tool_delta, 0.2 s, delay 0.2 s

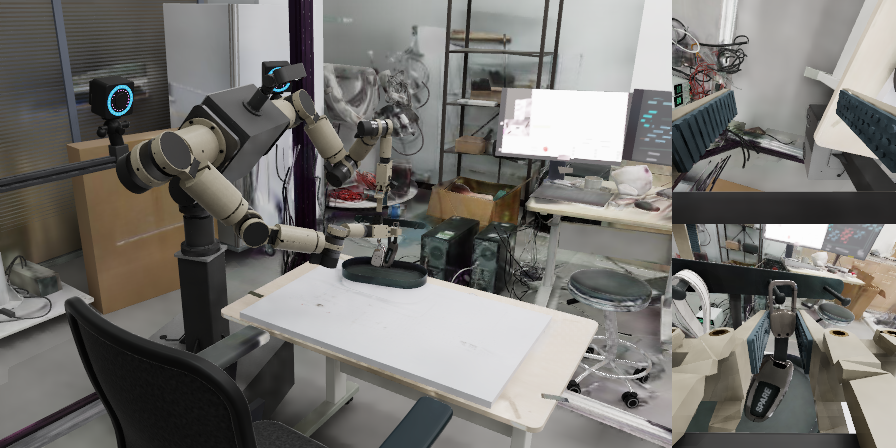R 194 713 1879, 61 29 73, 79 -19 -58, 21. L 175 738 2197, -3 100 -1, -31 -2 -95, 76. Camera 884, 0 34 94, 100 0 0

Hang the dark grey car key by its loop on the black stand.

R501499505500500500479
